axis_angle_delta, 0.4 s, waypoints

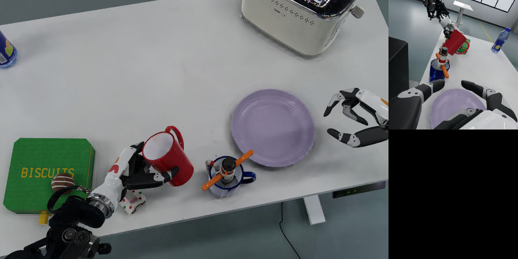R 403 -292 224, 0 97 -24, 96 7 27, 24, tips -8 108 204, -9 156 208, -16 119 145, -37 124 145, -55 128 144. L 408 20 142, 4 -99 -10, 85 9 -52, 69, tips -16 101 185, -14 195 188, 1 134 131, 21 141 129, 39 150 128. Camera 148 9 948, 37 -7 -93, -18 -98 0

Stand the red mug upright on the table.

right position: 0.0 0.0 0.0; rotation: 0.82 -0.56 0.07 0.1; gripper: 2.9; thumb: 0.0 0.0 0.0; index: 0.0 0.0 0.0; middle: 0.0 0.0 0.0
left position: 5.9 2.9 -3.8; rotation: 0.71 -0.70 0.10 26.8; gripper: 2.5; thumb: 0.0 0.0 0.0; index: 0.0 0.0 0.0
